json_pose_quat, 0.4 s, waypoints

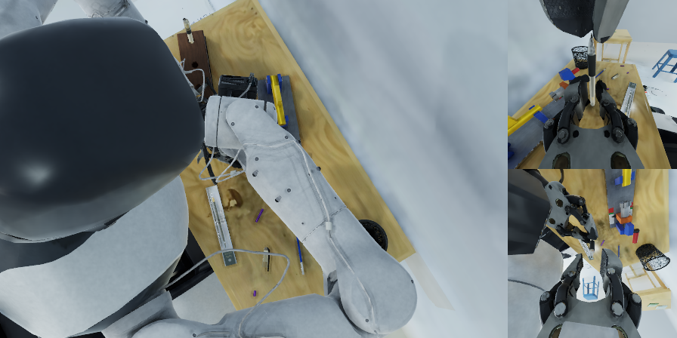R 246 1 197, 0 2 -100, 82 -57 -1, 32. L 245 3 115, 26 -97 -1, -97 -26 0, 10. Camera 155 -197 1359, 8 14 -99, 86 -51 0
{"right": {"position": [0.246, 0.001, 0.197], "rotation": [0.007, -0.886, -0.464, -0.003], "gripper": 0.032}, "left": {"position": [0.245, 0.003, 0.115], "rotation": [0.428, 0.562, -0.434, 0.559], "gripper": 0.010}}

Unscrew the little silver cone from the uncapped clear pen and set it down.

{"right": {"position": [0.245, -0.001, 0.186], "rotation": [0.006, -0.886, -0.464, -0.003]}, "left": {"position": [0.245, 0.003, 0.116], "gripper": 0.000}}
